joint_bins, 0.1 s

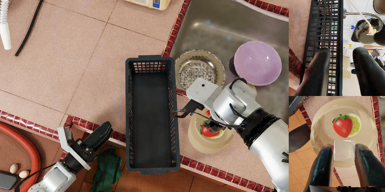R joints -117 -59 107 6 76 73 44, 281 -160 138, 0 1 -100, 77 -63 -1, 23. L joints 5 24 7 -5 -112 49 -4, 275 99 74, 74 -67 -2, 1 -1 100, 28. Camera 76 5 922, 32 1 -95, 2 -100 0

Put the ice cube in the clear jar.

133 128 127 128 131 126 121 42 128 128 128 128 128 128 128 97
